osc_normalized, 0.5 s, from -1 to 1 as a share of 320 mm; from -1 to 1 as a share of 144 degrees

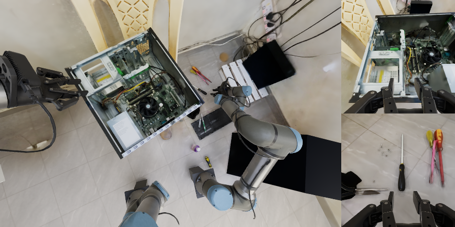R 668 -531 112, 34 37 -87, 74 -67 0, 42. L 616 269 724, 25 -59 -77, -92 -39 0, 44. Camera 409 47 1180, 13 -14 -98, -20 -97 12

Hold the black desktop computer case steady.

[-0.004, -0.006, 0.012, 0.000, 0.000, 0.000, 0.04, 0.000, 0.000, 0.000, 0.000, 0.000, 0.000, 0.00]
